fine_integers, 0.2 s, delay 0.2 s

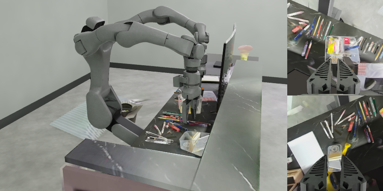R 335 -256 161, 0 0 -100, 41 91 1, 60. L 300 225 141, 0 0 -100, -34 94 0, 23. Base. Camera 572 -1674 797, -30 89 -34, 95 32 0
33542,-25586,16120,6529,30689,75,6018,30037,22519,14084,-5378,30911,-49,2321,0,0,0

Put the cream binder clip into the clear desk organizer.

33529,-25578,16106,6515,30694,53,6174,30251,23572,11734,-5049,30966,-44,1801,-29,0,0
